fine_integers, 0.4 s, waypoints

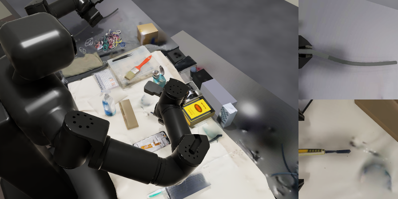R 416 -155 29, -4 13 -99, 94 34 0, 85. L 545 650 24, 38 36 -85, 11 -93 -35, 7. Camera -42 -571 1028, 38 44 -82, 76 -65 0
41587,-15527,2901,-17368,-24811,-1226,8519,54527,65032,2386,-27112,-513,-5657,714

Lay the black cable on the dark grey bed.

41694,-15509,2855,-17381,-24835,-1253,4560,54514,65105,2389,-27083,-500,-5640,2622
